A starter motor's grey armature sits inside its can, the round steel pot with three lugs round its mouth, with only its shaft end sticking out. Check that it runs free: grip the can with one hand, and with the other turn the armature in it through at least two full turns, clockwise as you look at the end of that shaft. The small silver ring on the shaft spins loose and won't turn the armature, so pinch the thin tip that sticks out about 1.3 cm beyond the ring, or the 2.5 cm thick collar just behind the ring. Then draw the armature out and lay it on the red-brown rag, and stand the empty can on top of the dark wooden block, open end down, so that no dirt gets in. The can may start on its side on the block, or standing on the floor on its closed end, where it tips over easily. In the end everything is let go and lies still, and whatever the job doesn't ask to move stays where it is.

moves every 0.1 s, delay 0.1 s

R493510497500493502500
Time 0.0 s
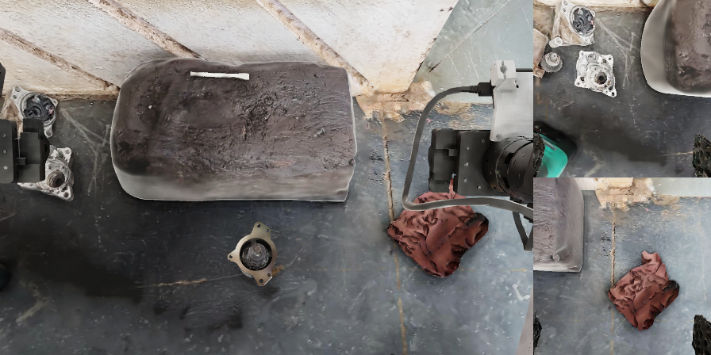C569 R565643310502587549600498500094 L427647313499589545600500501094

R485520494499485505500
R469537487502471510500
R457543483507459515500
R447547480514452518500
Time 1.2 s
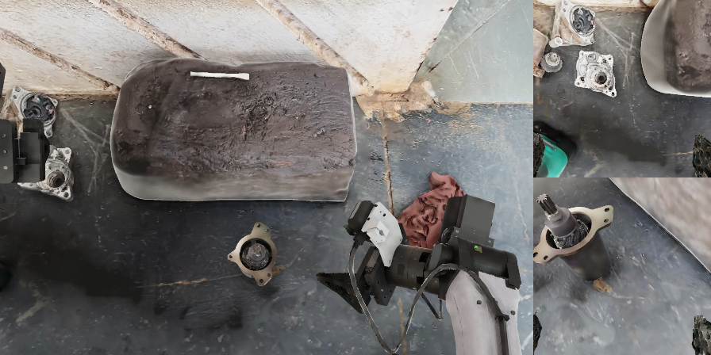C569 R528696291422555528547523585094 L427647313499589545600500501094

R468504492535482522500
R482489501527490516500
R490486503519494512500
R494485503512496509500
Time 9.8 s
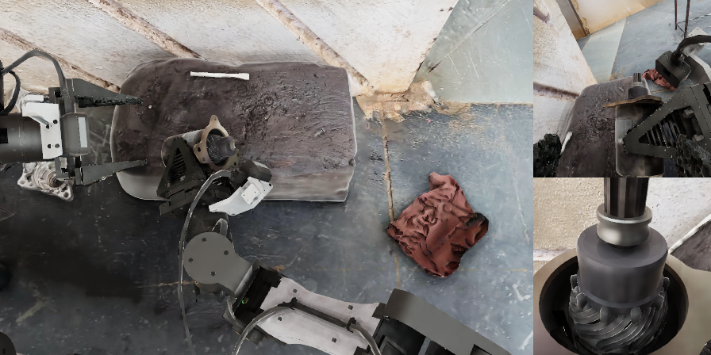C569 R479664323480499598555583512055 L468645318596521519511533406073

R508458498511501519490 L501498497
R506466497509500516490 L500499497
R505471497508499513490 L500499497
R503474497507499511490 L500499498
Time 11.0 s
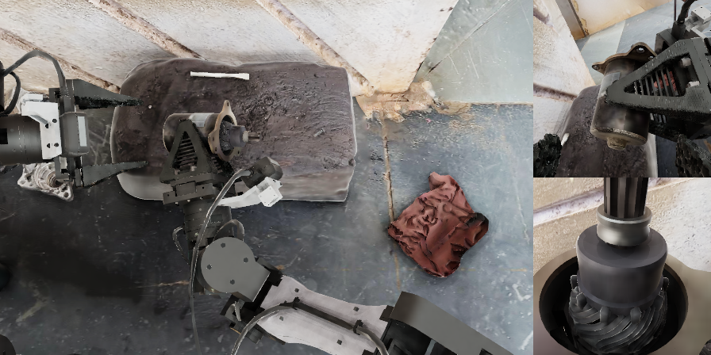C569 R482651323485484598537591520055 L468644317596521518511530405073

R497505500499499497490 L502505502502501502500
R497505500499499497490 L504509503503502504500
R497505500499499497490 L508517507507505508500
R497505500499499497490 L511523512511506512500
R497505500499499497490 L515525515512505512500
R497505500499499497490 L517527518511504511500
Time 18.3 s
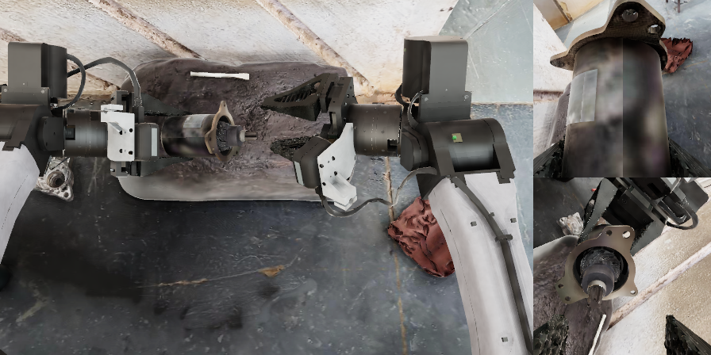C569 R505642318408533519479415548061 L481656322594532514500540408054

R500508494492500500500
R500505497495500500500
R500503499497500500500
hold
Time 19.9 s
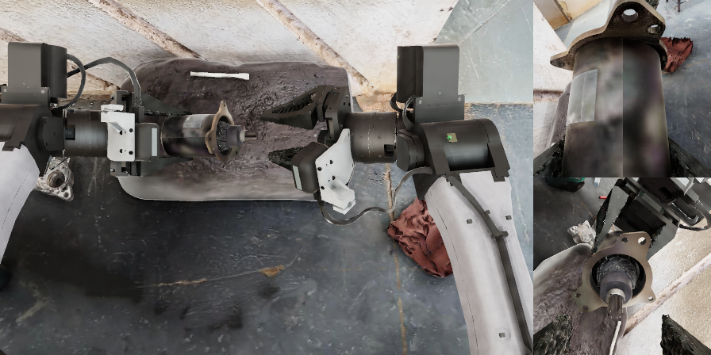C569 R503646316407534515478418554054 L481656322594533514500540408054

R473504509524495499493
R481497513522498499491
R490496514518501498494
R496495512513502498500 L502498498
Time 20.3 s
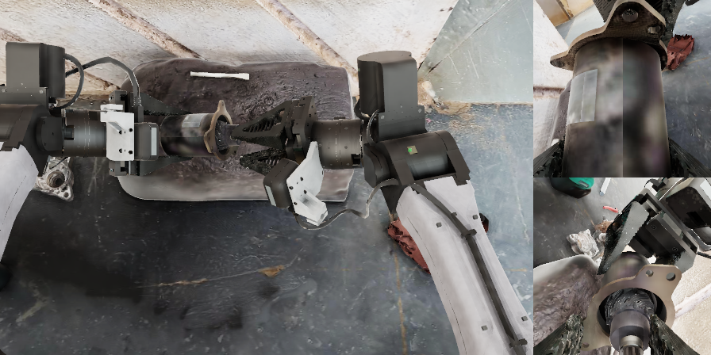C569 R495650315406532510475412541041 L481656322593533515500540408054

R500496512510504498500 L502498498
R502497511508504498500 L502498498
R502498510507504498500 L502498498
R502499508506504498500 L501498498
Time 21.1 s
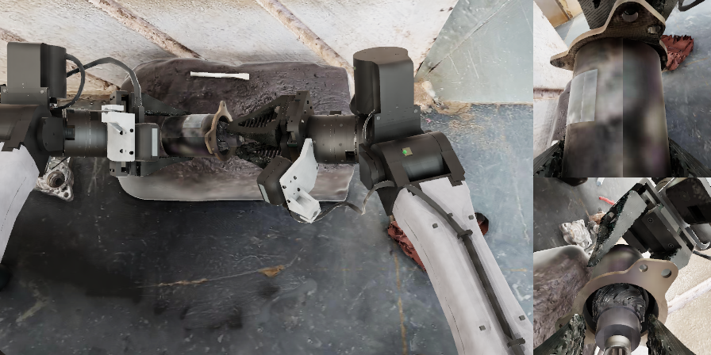C569 R494650318406532514474410535040 L481656322593533515500540408054

R500497500
R500497499
R500496499
R500496498
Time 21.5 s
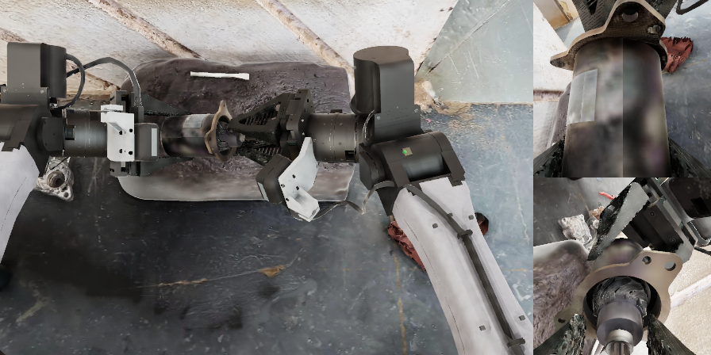C569 R494650318407533516474410534040 L481656322593533514500540408054

R500496499
R500496498
R500496498
R500496499
R500496499
R500497499
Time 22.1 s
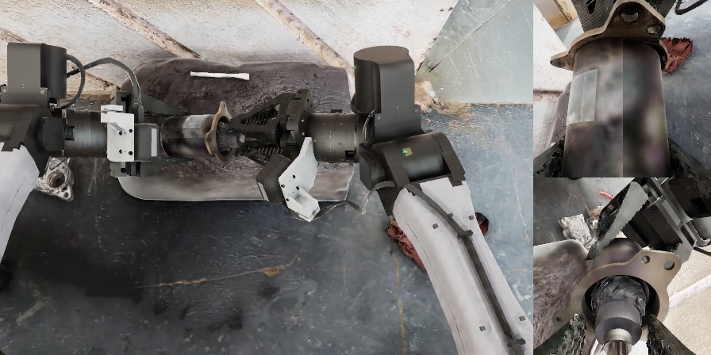C569 R494649318407533516474410534040 L481656322593533514500540408054

R500498498
hold
hold
R500500500499500501477
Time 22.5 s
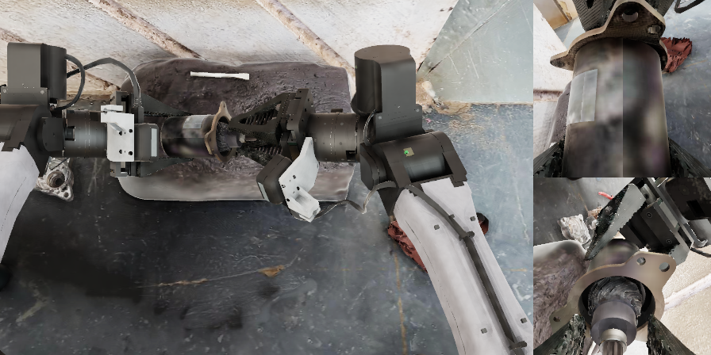C569 R495649318407533516474409533040 L481656321593533514500540408054

R500500500498501501477
R500500500476508505488
R500500500453516508491
R500500500434523511491
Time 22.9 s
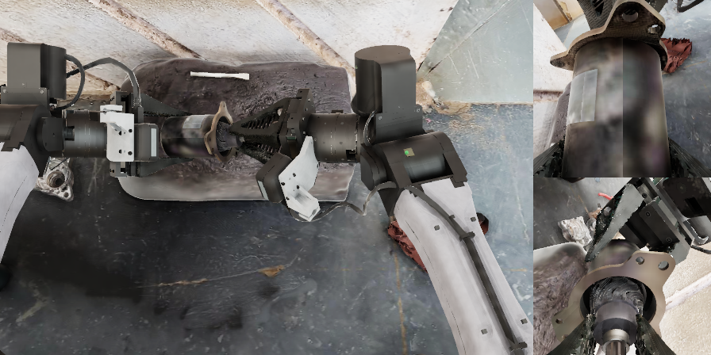C569 R495649318407533516476413542026 L481656321594532514500539408054

R499500500424526513491
R499500501420528513490
R499500501417529514490 L500501502
R500500501416529514490
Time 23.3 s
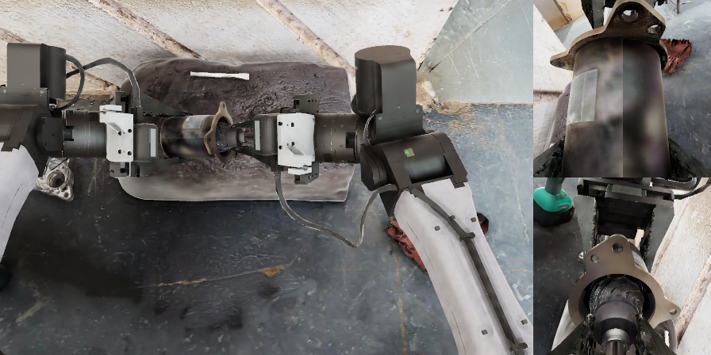C569 R494649318407533516501459591026 L481656321594532514500539408054

R500500501416529514490 L500501502
R499500501416529514490
R499500501416529514490
R499500501416530514490
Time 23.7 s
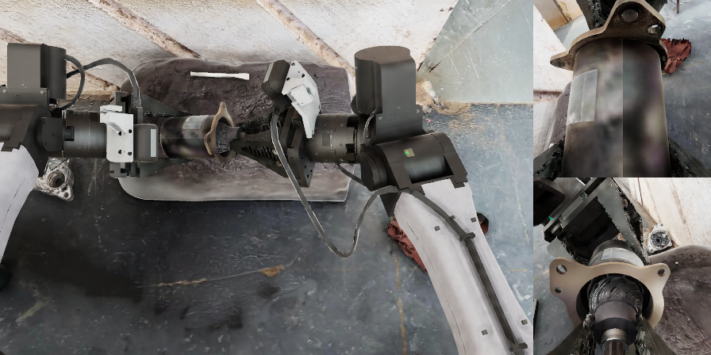C569 R494649318407534516528536589026 L481656321594532514500539408054

R499499501416529514490
R499499502416529514490
R499499502416529514490
R499499502416529515490
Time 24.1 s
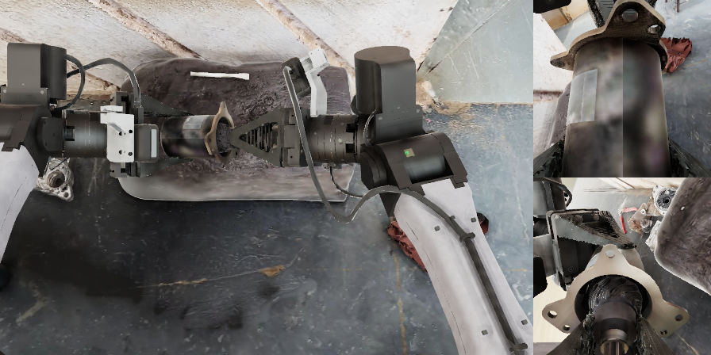C569 R495649318407534516537589526026 L481656321594533514500540408054

R499499502416530514490
R499499502416529514490
R499500502416529514490
R499500502436522511490
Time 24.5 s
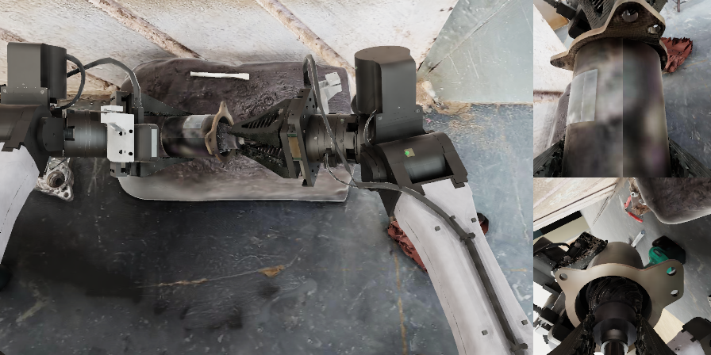C569 R495649318407534515521581445026 L481656322594532514500540408054

R499500502457515508490
R499500502475509505514
R499500502486505503514
R499501502515495498511
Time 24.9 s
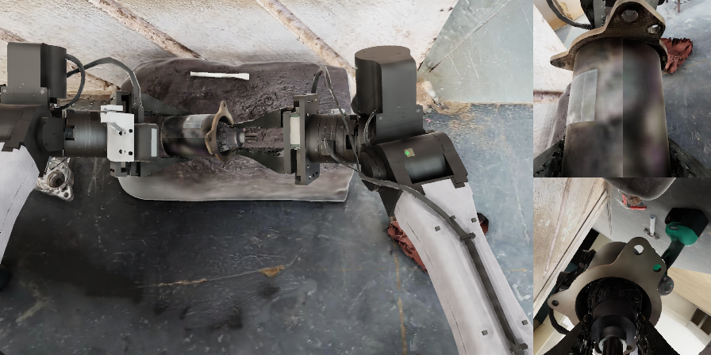C569 R495649318407534515505551414033 L481656322594532514500540408054

R499501502541486494500
R499501502562479491500
R499500502574475489500
R499501502580472488500
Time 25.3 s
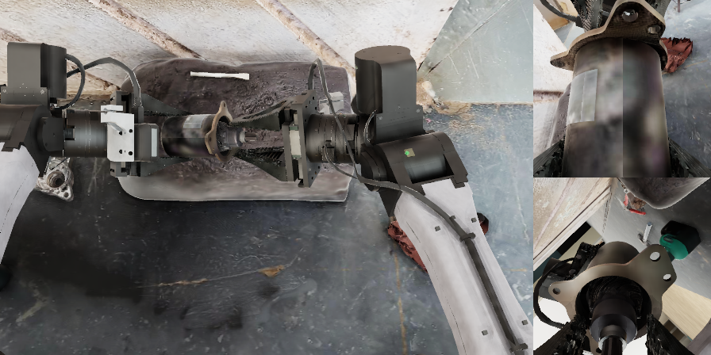C569 R495649318407534515517575436039 L481656322594532514500540408054

R499501502584471487500
R499500502585471487500
R499500502586470487500
R499500502586470487500
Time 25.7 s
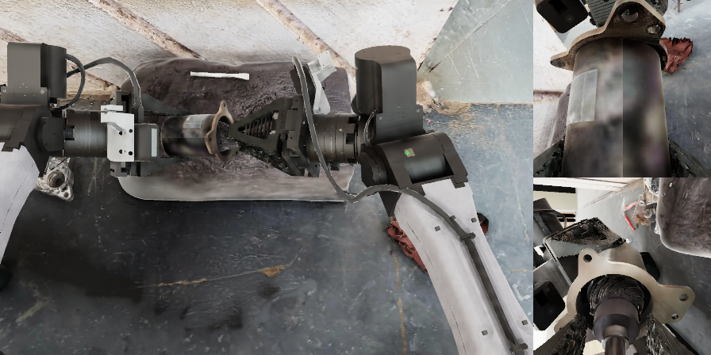C569 R494648318407534515536593510039 L481656322594532514500540408054

R499500502587470487500
R499500502587470487500
R499500502586470487500
R499500502586470487500
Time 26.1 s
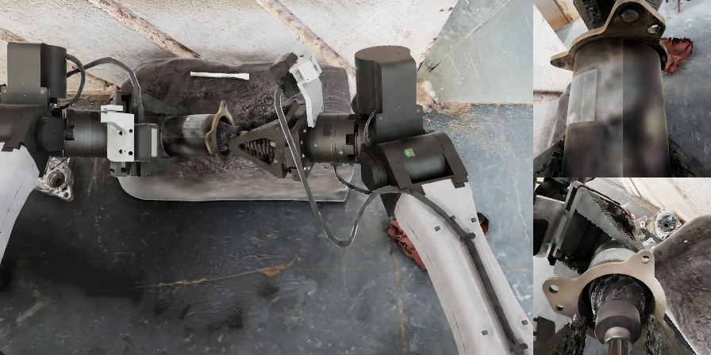C569 R494648318407534516532549581039 L481656322594532514500540408054

R499500502586470487500
R499500502586471487500
R499500502586471487500
R499500502586471487500
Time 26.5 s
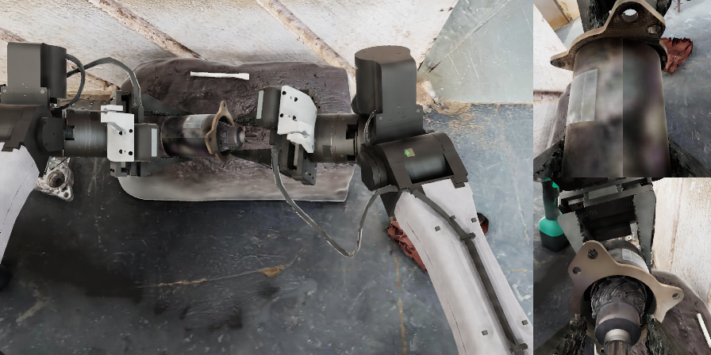C569 R495649318407533516506472596039 L481656322594532514500540408054

R499500502586470487500
R499500502567477490500
R499501502548484493500
R499501502527491497477
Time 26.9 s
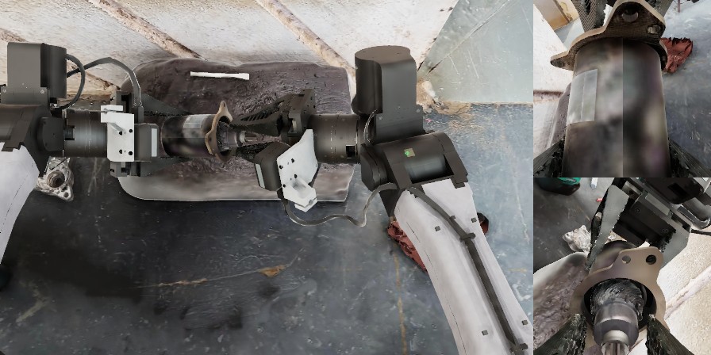C569 R495649318407533516479417552039 L481656322594532514500540408054

R499501502515495499477
R499501501485505503488
R499501501459514507491
R499501502438522511491
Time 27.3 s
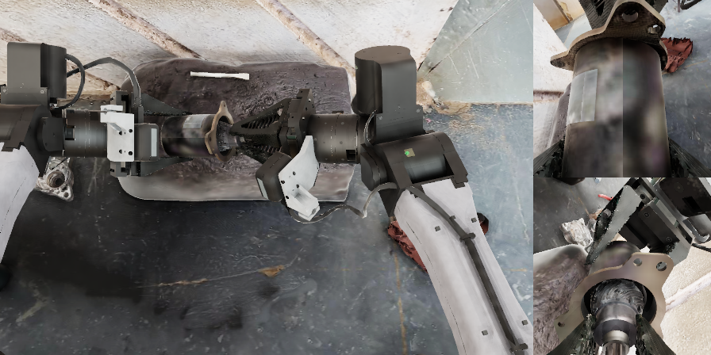C569 R495649318407533516477414545026 L481656322594532514500540408054

R499501502427526512491
R499501502421528513490
R500501501418528514490
R500501501417529514490
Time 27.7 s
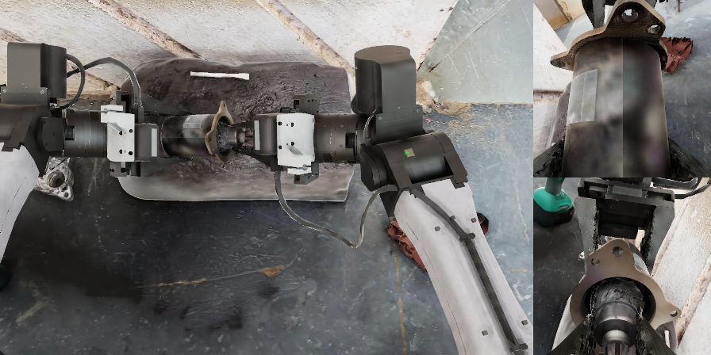C569 R494649318407533516501459591026 L481656322593533514500540408054

R500501501416529514490
R499500501415529514490
R499500501415529515490
R499500501415529515490
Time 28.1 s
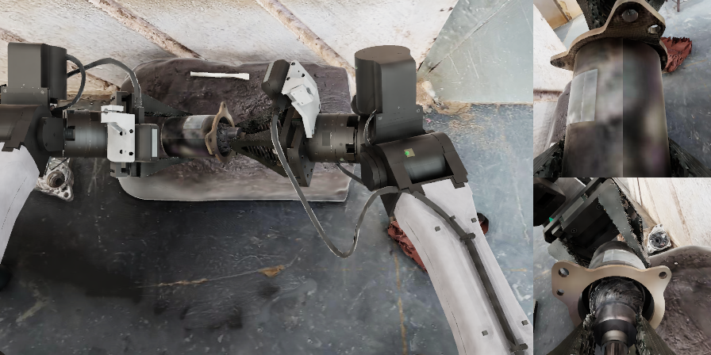C569 R494648318407534516529536589026 L481656321593533514500540408054

R499500501415529515490
R499500501416529515490
R499500501416529515490
R499500501416529515490
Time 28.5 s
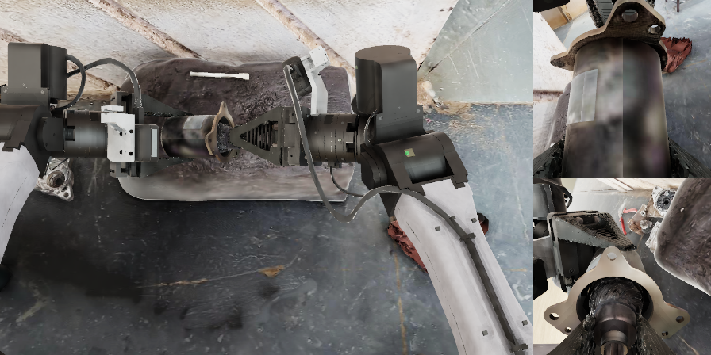C569 R495648318407534516537589525026 L481656321594533514500540408054

R499500501416529515490
R499500501416528515490
R499500501416528515490
R499500501437521512490
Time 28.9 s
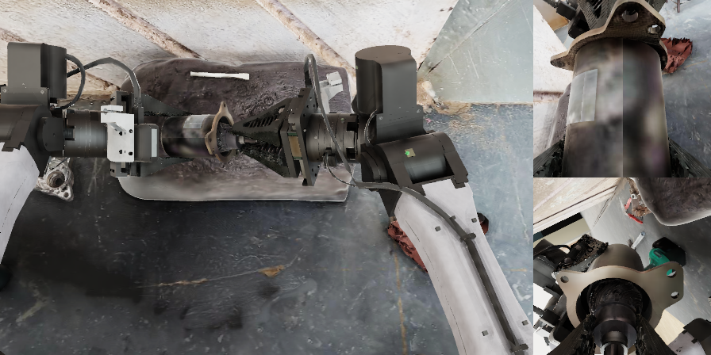C569 R495649318407534516520581445026 L481656321594532514500540408054

R499500501457514508490
R499500501476508505490
R498500501487504504490
R499500501492502503490
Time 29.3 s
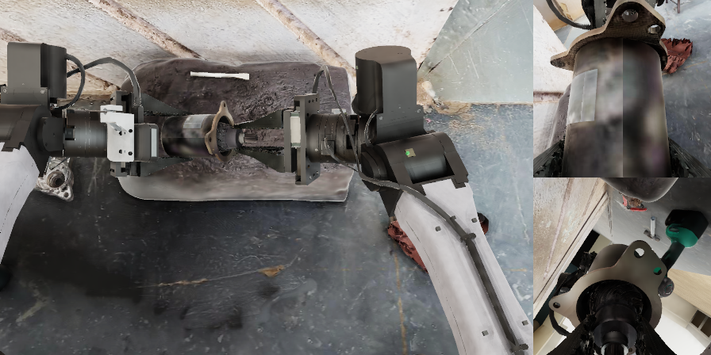C569 R495649318407534516505552414026 L481656322594532514500540408054

R499500501496501502490
hold
hold
hold
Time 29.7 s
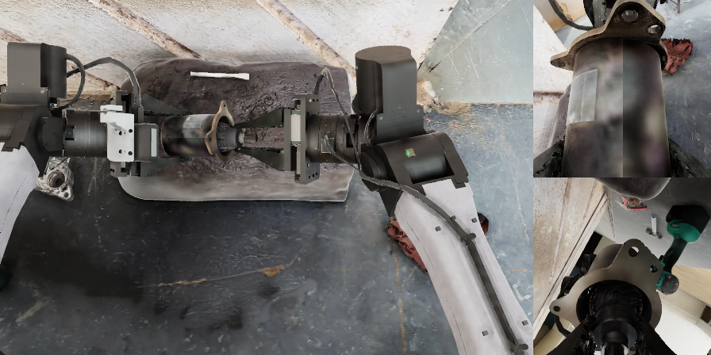C569 R495649318407534516502547412026 L481656322594532514500540408054

hold
hold
hold
hold
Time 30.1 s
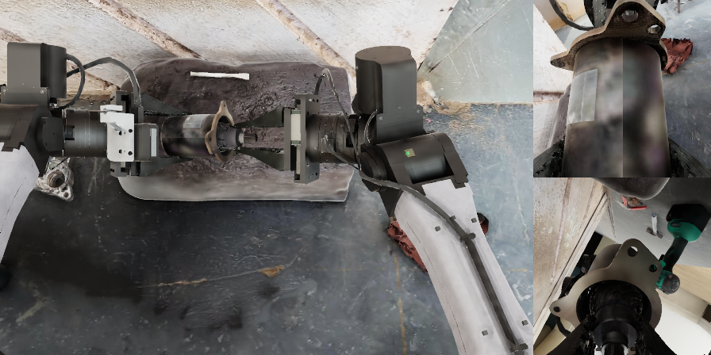C569 R495649318407534516502546411026 L481656322594532514500540408054

hold
hold
hold
R499499501500499500514
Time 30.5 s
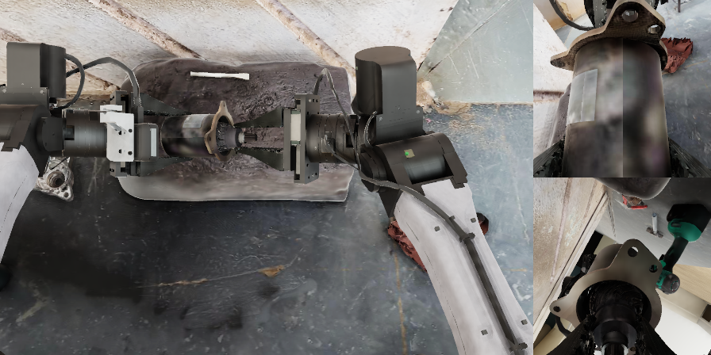C569 R495649318407534516502547412026 L481656322594532514500540408054

R499499501499500501514
R500500501522492497511
R501503501544486492500
R501505501563480488500 L501498499
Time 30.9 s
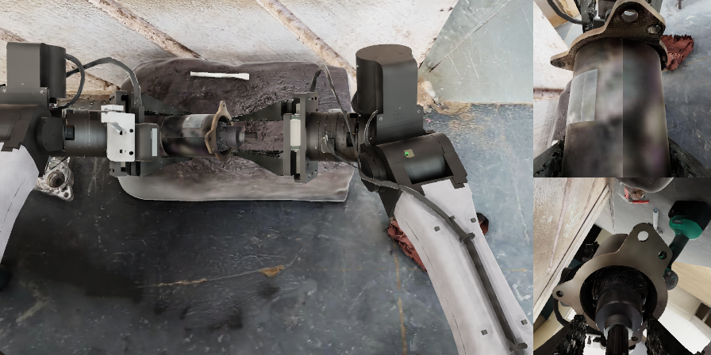C569 R494647318406531515505556417039 L481656322593533515500540408054

R501506502573477486500 L501498499
R502506501578476485500 L501498499
R502506501581475485500 L501498499
R502506502582474484500 L501498499
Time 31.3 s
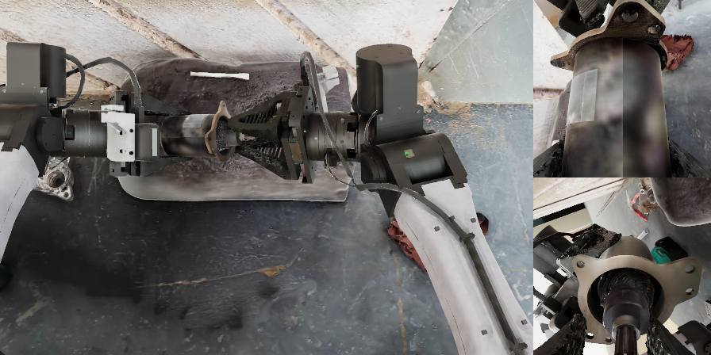C569 R494647318406531514526593473039 L481656322593533515500540408054

R502506502584474484500 L501499499
R502506502585474484500
R501505502585474484500
R501505502586473484500
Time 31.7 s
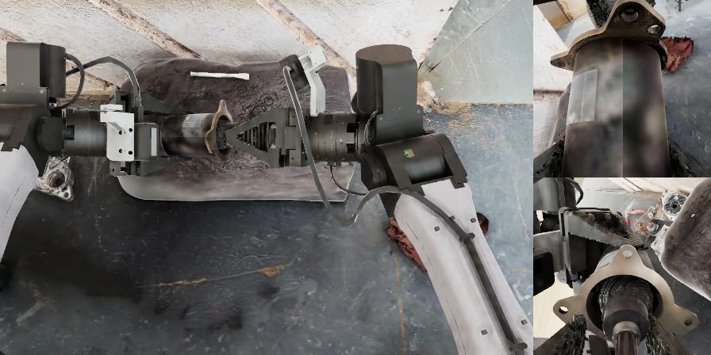C569 R494647318406531515534579551039 L481656322593533514500540408054

R501505502586473484500
R501505502586473484500
R501505501586473484500
R501505501585473484500
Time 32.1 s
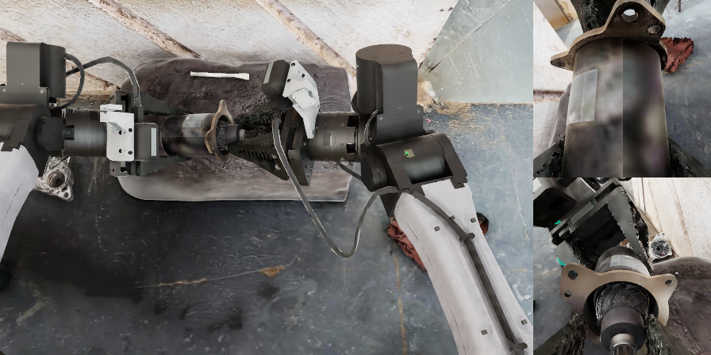C569 R494647318406530515519511598039 L481656322593532514500540408054

R501506501585473484500
R502506501584474484500
R502506501584474484500
R502506501564480487500
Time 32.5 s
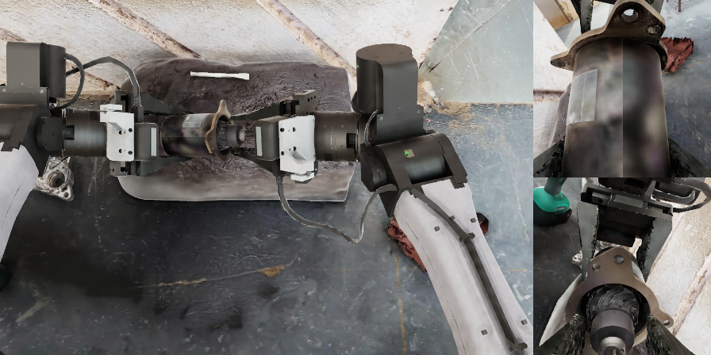C569 R494647318406530515491434575039 L481656322593532514500540408054

R502507500544486490500
R502507500523493493477
R502507500510498495477
R502507501481507500487
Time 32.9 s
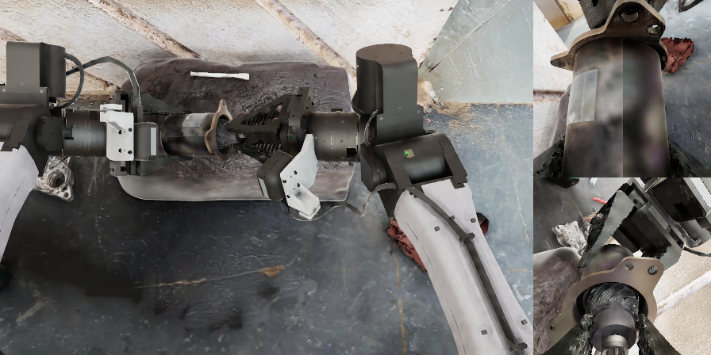C569 R494647318406530515477410537028 L481656322594532514500540408054

R502506501456516504491
R502506501435523507491
R501506501423527509491
R501506500417528510490
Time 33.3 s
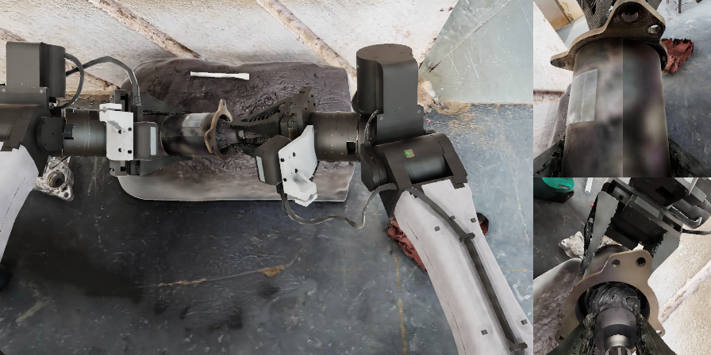C569 R494647318406530515487427567026 L481656322594532514501540408054

R501506500414529511490
R501506499412529511490
R501506498411529512490
R500505498411529512490
